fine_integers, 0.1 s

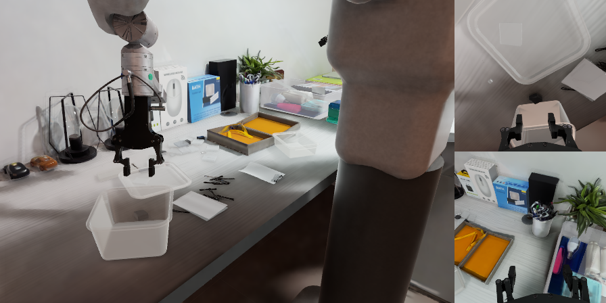R 366 -434 280, 77 30 -56, 39 -92 4, 70. L 342 307 90, -15 20 -97, -75 -66 -2, 40. Camera -161 605 361, 62 -68 -39, -73 -68 0
36582,-43360,27981,-25913,-5502,-13942,7000,34245,30743,8993,-27385,12309,3390,3954

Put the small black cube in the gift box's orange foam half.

36582,-43360,27981,-25913,-5502,-13942,7000,33818,31194,8912,-26954,12700,4247,3887
